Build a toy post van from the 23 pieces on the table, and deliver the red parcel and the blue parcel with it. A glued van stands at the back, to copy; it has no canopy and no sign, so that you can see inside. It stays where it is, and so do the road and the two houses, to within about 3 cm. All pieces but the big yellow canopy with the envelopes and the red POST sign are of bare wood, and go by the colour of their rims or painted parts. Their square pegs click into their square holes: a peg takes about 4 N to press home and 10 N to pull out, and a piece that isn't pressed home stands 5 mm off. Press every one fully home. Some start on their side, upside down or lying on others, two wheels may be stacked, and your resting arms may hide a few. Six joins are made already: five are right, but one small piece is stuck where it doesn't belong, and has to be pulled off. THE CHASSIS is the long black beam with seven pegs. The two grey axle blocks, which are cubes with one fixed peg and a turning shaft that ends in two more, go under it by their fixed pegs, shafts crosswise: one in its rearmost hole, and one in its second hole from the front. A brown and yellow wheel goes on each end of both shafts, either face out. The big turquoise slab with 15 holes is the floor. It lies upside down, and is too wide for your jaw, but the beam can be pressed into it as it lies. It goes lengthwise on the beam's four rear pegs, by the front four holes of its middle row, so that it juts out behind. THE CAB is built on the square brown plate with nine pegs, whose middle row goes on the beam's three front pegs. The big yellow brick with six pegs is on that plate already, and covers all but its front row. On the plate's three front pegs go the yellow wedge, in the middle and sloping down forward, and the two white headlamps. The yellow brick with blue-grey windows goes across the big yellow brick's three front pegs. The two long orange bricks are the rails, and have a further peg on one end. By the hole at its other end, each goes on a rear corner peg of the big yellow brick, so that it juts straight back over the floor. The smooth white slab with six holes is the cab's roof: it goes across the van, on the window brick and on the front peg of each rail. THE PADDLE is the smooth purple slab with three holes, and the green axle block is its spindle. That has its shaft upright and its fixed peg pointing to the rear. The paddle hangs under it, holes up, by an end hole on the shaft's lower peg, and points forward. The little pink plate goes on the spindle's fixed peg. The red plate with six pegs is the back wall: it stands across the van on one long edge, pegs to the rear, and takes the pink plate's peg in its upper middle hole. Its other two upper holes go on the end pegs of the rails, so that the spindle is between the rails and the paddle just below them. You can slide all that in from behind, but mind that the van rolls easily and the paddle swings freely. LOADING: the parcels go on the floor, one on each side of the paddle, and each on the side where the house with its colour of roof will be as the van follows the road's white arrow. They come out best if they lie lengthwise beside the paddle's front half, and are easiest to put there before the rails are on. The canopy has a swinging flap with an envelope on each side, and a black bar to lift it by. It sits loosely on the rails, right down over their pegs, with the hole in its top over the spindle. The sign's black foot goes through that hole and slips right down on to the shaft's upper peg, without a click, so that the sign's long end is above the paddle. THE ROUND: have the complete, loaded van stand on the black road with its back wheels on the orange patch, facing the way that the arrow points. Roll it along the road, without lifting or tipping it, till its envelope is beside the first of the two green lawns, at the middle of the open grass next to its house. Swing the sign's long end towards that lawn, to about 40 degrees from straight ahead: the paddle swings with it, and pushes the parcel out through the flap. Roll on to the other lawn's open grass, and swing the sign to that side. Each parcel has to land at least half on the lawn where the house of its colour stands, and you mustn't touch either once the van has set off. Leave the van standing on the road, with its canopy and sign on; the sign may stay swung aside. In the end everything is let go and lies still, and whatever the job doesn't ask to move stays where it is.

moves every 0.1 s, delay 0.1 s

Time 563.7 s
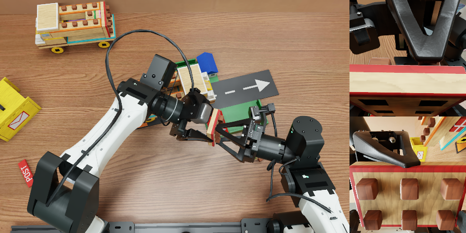C570 R529668299406518531517598494077 L529669302589533470468499405063

R500500500501499500460
R500500500501499500460
R500499500501499500460
hold
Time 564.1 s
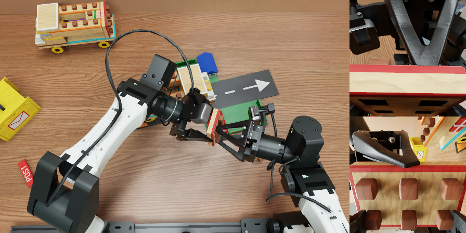C570 R529668299406518530517598494077 L529669302589533470468499405063

hold
hold
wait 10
L500500500500500500531
L500500500500500500531
